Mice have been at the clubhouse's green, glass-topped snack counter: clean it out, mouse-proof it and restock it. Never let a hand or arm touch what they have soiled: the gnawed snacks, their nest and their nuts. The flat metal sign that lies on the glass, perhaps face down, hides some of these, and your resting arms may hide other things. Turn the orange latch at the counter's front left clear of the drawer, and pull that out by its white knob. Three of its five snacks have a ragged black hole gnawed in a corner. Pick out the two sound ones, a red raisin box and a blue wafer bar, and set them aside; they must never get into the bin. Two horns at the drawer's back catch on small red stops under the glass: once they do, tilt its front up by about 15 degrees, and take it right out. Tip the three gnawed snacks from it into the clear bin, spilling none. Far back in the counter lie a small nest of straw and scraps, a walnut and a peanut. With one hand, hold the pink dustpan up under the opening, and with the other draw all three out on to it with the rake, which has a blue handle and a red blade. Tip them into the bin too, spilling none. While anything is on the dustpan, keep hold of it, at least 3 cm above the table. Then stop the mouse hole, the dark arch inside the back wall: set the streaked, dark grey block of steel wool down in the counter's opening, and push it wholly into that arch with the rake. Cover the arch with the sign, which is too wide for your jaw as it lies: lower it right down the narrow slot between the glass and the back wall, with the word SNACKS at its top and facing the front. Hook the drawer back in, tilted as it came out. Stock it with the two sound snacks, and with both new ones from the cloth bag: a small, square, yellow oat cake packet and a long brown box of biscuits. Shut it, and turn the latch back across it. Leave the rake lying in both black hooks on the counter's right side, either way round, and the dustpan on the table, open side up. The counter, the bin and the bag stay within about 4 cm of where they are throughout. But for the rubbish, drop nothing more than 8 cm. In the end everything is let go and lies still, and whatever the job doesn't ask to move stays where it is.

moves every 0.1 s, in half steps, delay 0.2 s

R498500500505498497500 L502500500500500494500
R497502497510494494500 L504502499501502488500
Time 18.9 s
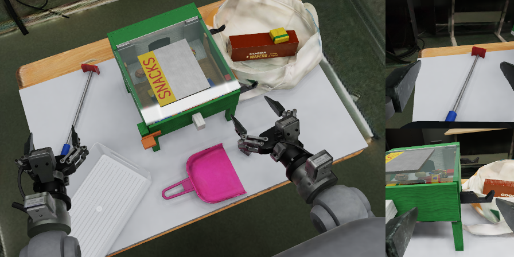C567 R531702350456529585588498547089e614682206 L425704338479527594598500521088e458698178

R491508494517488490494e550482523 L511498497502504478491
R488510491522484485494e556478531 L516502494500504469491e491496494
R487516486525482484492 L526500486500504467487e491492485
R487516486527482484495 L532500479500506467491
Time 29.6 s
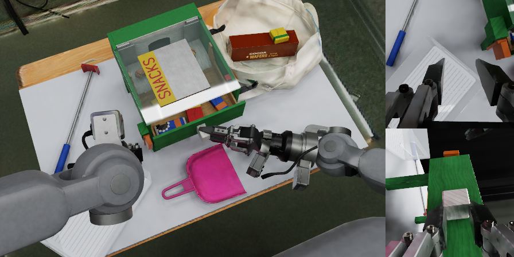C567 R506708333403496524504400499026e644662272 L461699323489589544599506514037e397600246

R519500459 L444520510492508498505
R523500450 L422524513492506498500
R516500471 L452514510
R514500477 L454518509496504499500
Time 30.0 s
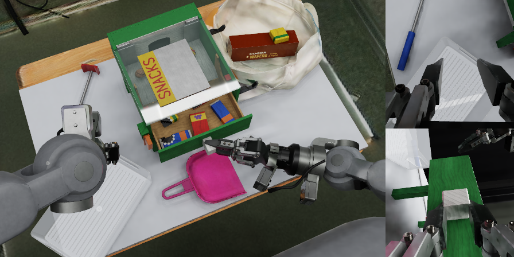C567 R509708325403496524504400499026e647657270 L450702325492591541600505508041e393601237

R516500471 L448528511492510498500
R520500464 L426534514490506498500
R514500479 L452522508
R508500492 L454524509496504499500e502484499
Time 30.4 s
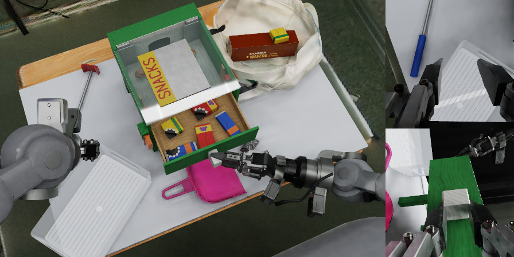C567 R511708320403496524504400499026e650653269 L442706327496593538600504503041e391602233

R507500498 L451536512495510497500e505480505
R507500496 L432538516494508500500
R504500499 L454524511496504501500
L468524510496506499500
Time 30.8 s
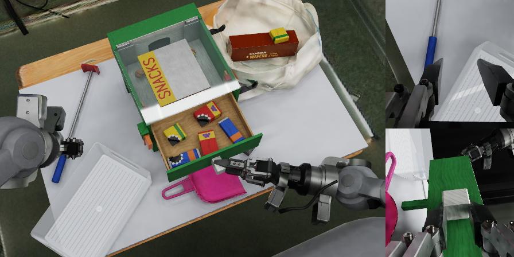C567 R513708317403496524504400499026e651651268 L432713330500594534600501496041e391600233

L474530512496510499500e513476528
L471532509496508499500e518468534
L469522509498506501500
L473518508498504501500
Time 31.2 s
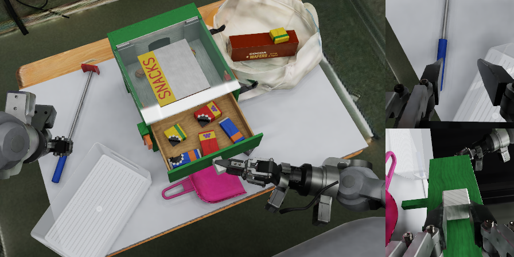C567 R513708317403496524504400499026e651650268 L428718332504595531599499490041e393599236

L484516506e514478524
L489512501498502500500e520468528
L487510501500504502500
L486510505500504502500
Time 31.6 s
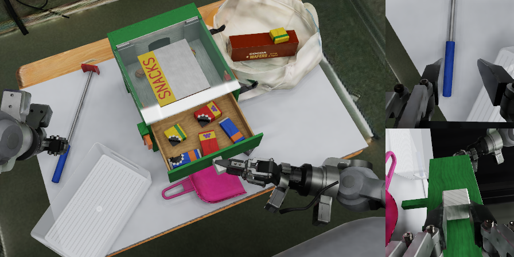C567 R513708317403496524504400499026e651650268 L425721333505595530599499487041e395595240

L493514504498504500500e516482525
L493516504500504500500e521476530
L489508501
L490504498
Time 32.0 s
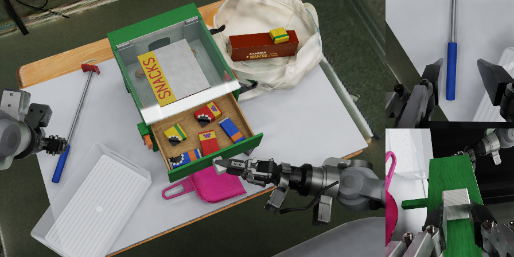C567 R513708317403496524504400499026e651650268 L424723334506595530599499484041e398593244

hold
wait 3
R500500500500502500519
R500500500500500500519
R500500502500500500516
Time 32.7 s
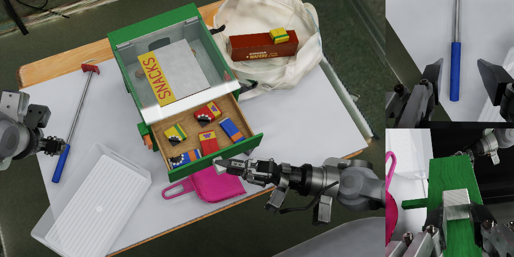C567 R513708316403496525504400499027e651650268 L423724334505595530599500484041e399591245

R500502506500502498506
R502502507
R503502505
R502504507
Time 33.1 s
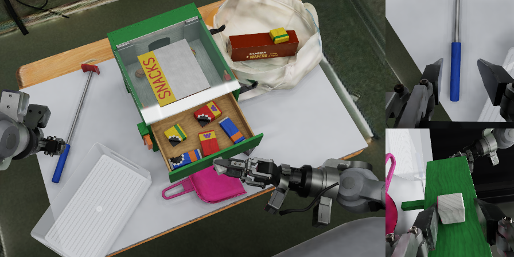C567 R513707316403496524504400500043e651650268 L423724334505595530599500484041e399591245

R502502507
R502502507
R520502503
R537502501
R552502497505498489500
R562502493507494481500
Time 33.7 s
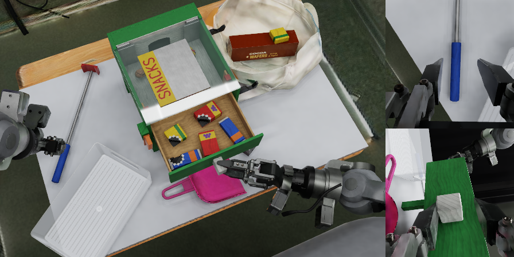C567 R515707315403496524504400500043e652647269 L423724334505595530599500484041e399591245

R553490493509490471500
R543486494511490466500
R529474499511488464500
R524474502509486463500
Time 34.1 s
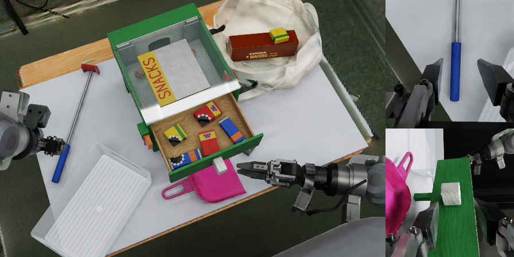C567 R527705314403512520487401493043e653622279 L423724334505595530599500484041e399591245

R516468508511486464500
R511468515513488464500
R503464521513486464500
R499460529513486464500
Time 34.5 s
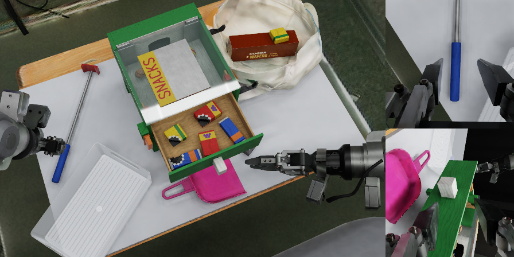C567 R531700315407535513463408485043e644591291 L423724334505595530599500484041e399591245

R492456537515488465500e434386493
R488456538515488465500e433398487
R484460537515486467500
R481460543515486467500
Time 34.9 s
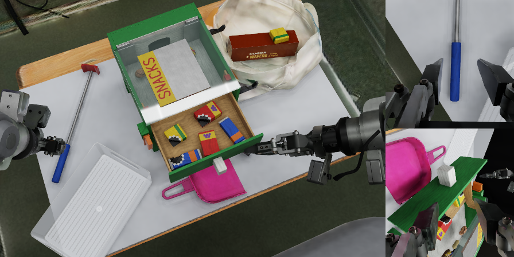C567 R531694320419558509442422475043e631569291 L423724334505595530599500484041e399591245

R480464544515486465500
R478466546515486465500
R478474546515486467500
R478480544515486467500
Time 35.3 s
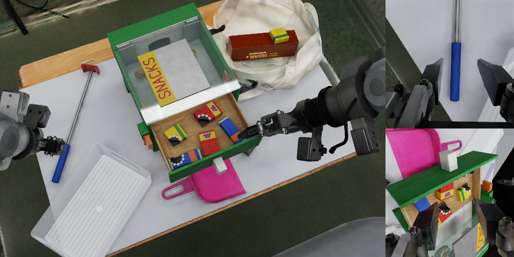C567 R528689326433574507429438466043e618555289 L423724334505595530599500484041e399591245

R479488540515486467500
R480494538515486465500
R485504535513488464500
R486512531513486466500e410486514
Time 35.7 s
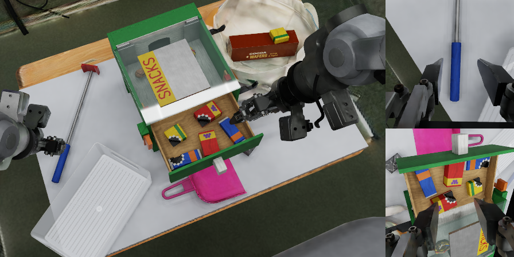C567 R525686334455589509419464454043e598545290 L423724334505595530599500484041e399591245

R490518524511488472500e435498520
R490516516509492480500
R493514511506494485500
R495512511505494487500e483510518
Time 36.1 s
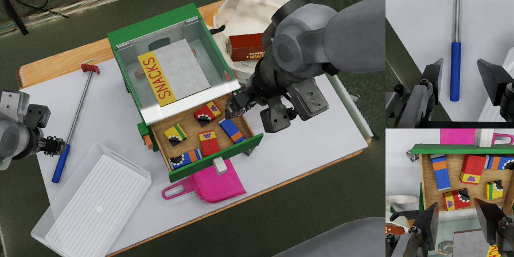C567 R524690338473596513418484446043e583543293 L423724334505595530599500484041e399591245

R495506511504496491500e505512520
R492504506503498495500
R496508509504498493500
R496510509504498491500
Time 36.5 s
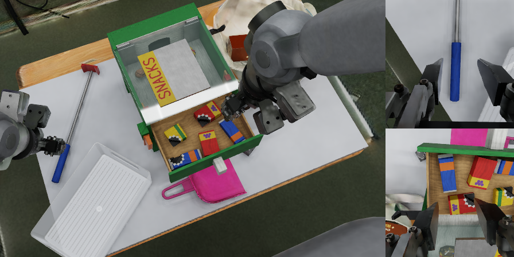C567 R525692338480597514418492443043e579544296 L423724334505595530599500484041e399591245

R496504509503498495500e512514519
R496498509e530516520
R492496506
R494496507
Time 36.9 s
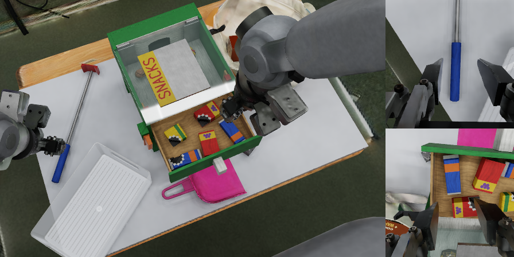C567 R525694339485598515419497441043e577545298 L423724334505595530599500484041e399591245

R496496507
R496496507
R496496507
R496496507
R497496505
R499496504
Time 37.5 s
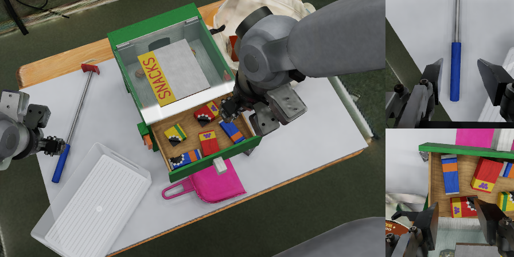C567 R524694339484598515419496441043e579546299 L423724334505595530599500484041e399591245

R499498504
hold
hold
hold
hold
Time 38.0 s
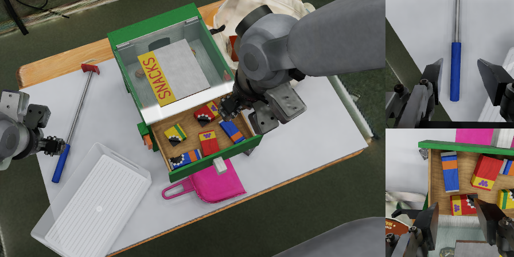C567 R524694339484598515419496442043e579547300 L423724334505595530599500484041e399591245

R500512500
R500524502
R502550500500500500495
R501568502500500500495e496548557
R505550495e506538543
R500548494
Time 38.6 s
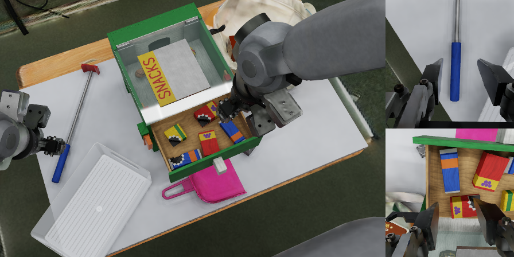C567 R524702341484597517419497441040e578551305 L423724334505595530599500484041e399591245

R498558501
R503562495
R503552495e494542538
R503532497e504530524
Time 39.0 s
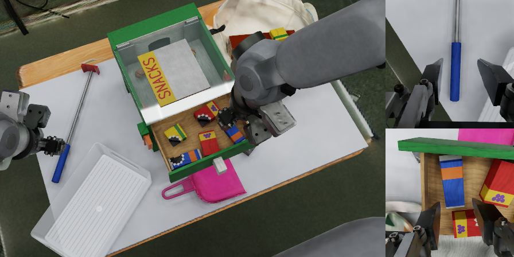C567 R524711341483597516419496442039e577557312 L423724334505595530599500484041e399591245

R499514496
R498504500500500500474
R500500500500500500474
R500500500500500500482
